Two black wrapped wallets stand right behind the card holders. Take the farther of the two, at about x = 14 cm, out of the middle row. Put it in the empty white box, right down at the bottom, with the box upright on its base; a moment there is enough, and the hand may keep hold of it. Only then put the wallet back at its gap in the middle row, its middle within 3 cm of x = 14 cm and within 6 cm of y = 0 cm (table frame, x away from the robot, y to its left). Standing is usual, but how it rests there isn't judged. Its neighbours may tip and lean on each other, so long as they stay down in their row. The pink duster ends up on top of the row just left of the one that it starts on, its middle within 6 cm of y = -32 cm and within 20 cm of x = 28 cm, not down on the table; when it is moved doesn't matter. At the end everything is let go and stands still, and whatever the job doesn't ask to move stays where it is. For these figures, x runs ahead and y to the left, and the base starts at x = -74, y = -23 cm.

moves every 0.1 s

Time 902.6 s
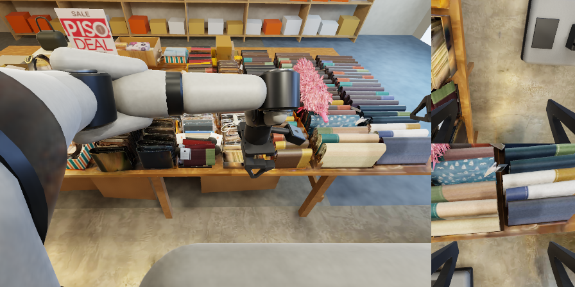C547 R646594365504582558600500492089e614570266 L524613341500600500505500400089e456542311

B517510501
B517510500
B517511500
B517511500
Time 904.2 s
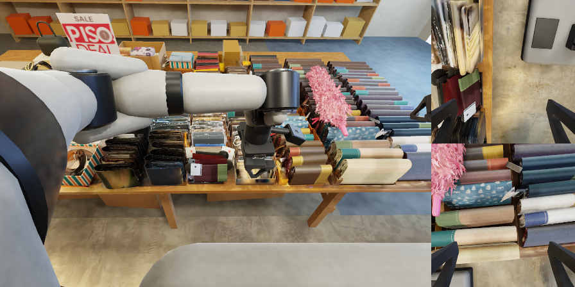C546 R647592363503582558600500494089e617568264 L525611337500600500507500400089e457540307

B518511501
B517510501
B517510500
B517510500
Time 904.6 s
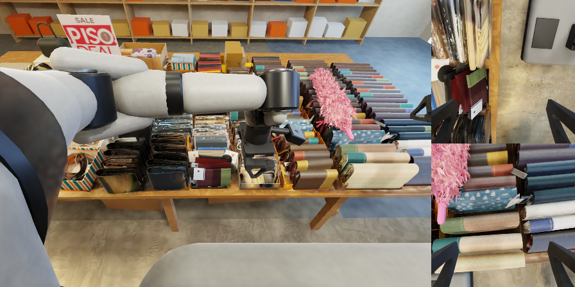C547 R649590362503582558600500494089e619566263 L527609336500600500507500400089e460538305

B517510500
B517510500
B517510501
B517510500
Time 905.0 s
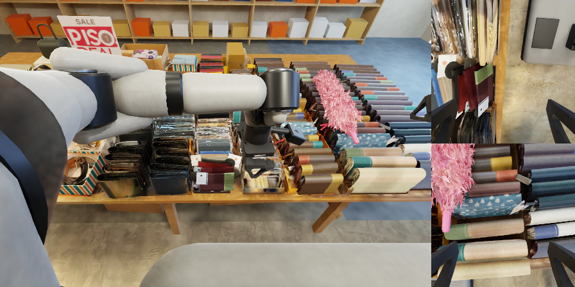C547 R644594368503582558600500494089e614570269 L522613342500600500507500400089e454542311

B517510500
B517510501
B517510500
B517511500
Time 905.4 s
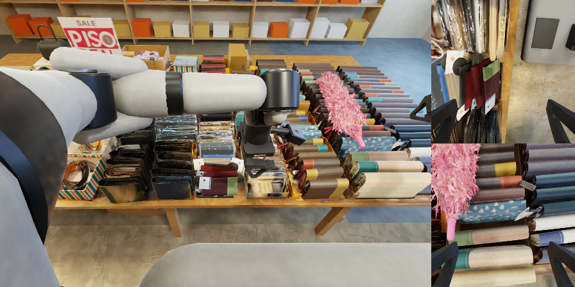C546 R645591366503582558600500495089e616567267 L524610339500600500507500400089e456538308

B517511501
B517511500
B517510500
B517510500
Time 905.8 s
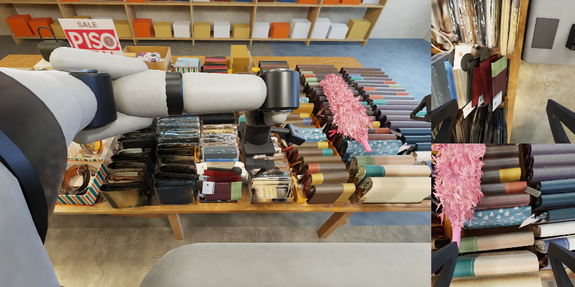C547 R646593363504582558600500493089e615569264 L524612337500600500506500400089e456540308

B517510500
B517510501
B517510501
B517510500
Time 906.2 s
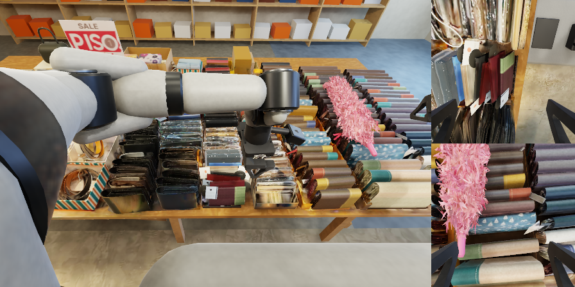C546 R647591364504582558600500494089e617567265 L525610338500600500506500400089e457539308

B517510500
B517510500
B518510500
B518510501
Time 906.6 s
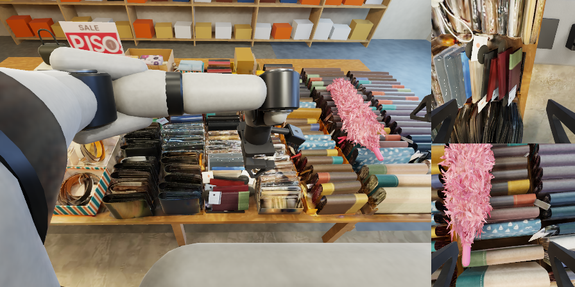C547 R645592364503582558600500494089e614568265 L523611338500600500506500400089e455539308

B518511500
B517511500
B517511500
B517510500
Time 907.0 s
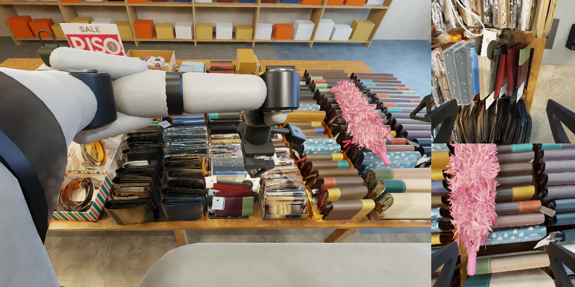C547 R645595360503582558600500494089e615571261 L524614334500600500506500400089e456543304

B517510500
B517510501
B517510501
B517510500
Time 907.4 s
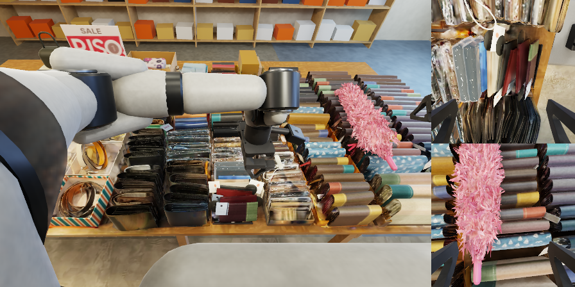C546 R648592360505582558600500492089e616568261 L526611336500600500504500400089e458540307

B517510500
B517510500
B517510500
B517510501
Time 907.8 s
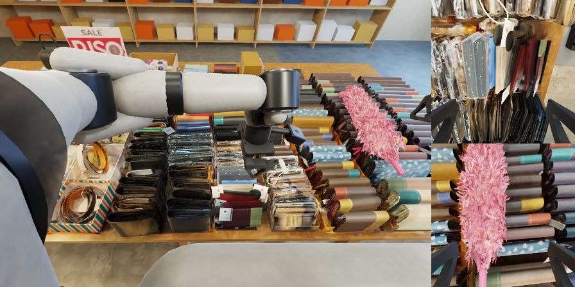C546 R643592362504582558600500492089e612568263 L521611337500600500505500400089e453540308

B517510501
B517511500
B517511500
B517511500
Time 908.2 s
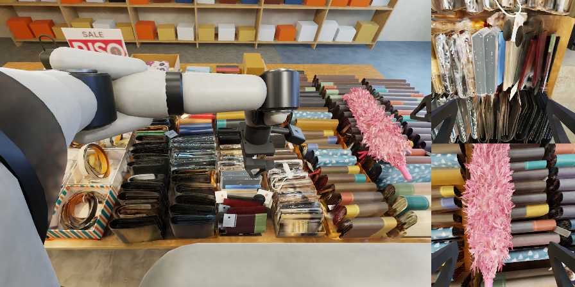C547 R649594359504582558600500494089e618570260 L527613333500600500506500400089e459542303

B517510500
B517510500
B517510500
B517510500
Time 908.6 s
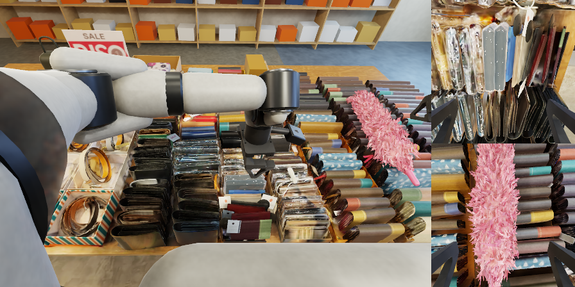C546 R643591366503582558600500495089e615567266 L522610338500600500508500400089e455539307

B517510501
B518510501
B517510500
B517510500
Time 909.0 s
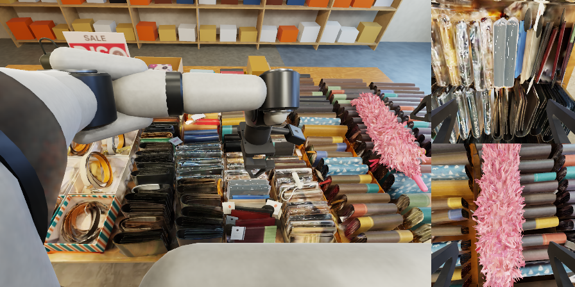C546 R647593368503582558600500494089e618569268 L526612341500600500507500400089e458540311

B513508500
B509505500
B505503500
hold
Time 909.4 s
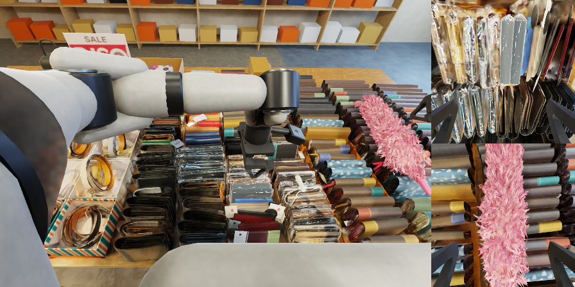C547 R649589359504582558600500493089e618565261 L527608334500600500505500400089e459537305

hold
hold
R501509507497500500500
R502518513495500500500
R503528521493500500500
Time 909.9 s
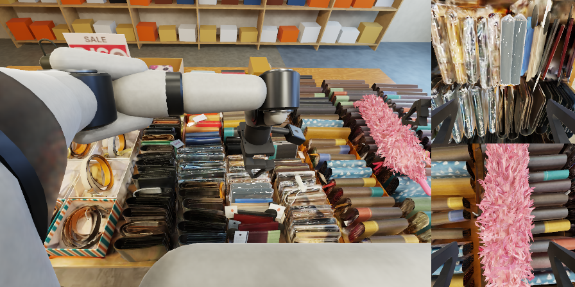C547 R649597362503585552600501493089e617563264 L527608334500600500505500400089e459537305

R507529527492501500500
R503522524494500500500
R501509520497500500500
R500498513
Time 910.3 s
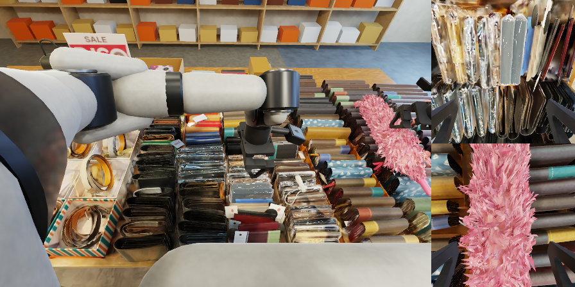C547 R651607369504590544600500492089e614557275 L527608334500600500505500400089e459537305

R499494506
R499497502
hold
hold
hold
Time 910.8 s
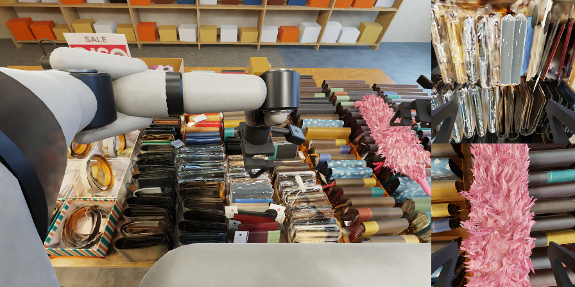C547 R651606370504590544600500492089e614556276 L527608334500600500505500400089e459537305

hold
R499510503
R499520505
R498531505
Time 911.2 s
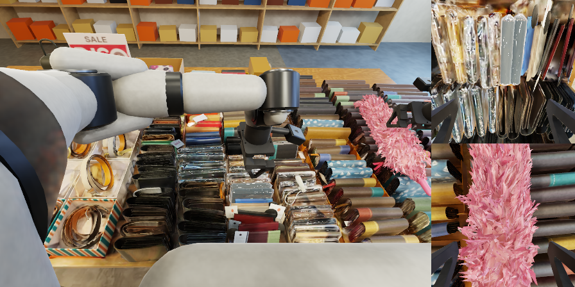C547 R651611371503589545600500492089e612557277 L527608334500600500505500400089e459537305

R496535506
R497530506
R498521506
R500507504501500499495
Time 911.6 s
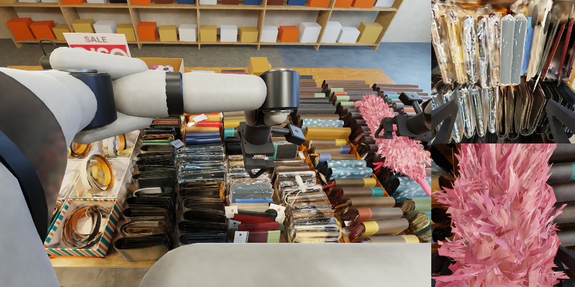C547 R650622373503590544600501492089e609560281 L527608334500600500505500400089e459537305

R500500502501500500495
R501498500500500500490
R501498500500500500490
R501498500500500500490
